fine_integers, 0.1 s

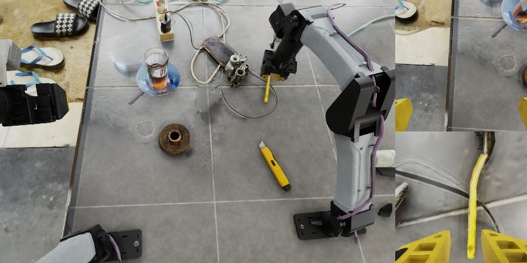R 478 -225 57, 4 1 -100, -27 -96 -2, 27. L 275 366 306, 48 0 -88, 2 -100 1, 94. Camera 53 90 685, 36 -7 -93, -9 -100 4
47790,-22550,5681,-30985,4239,-538,2682,27524,36597,30631,30355,326,7794,9432

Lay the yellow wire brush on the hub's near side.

47808,-23053,4410,-30923,4750,-406,2554,27516,36589,30642,30348,328,7797,9440
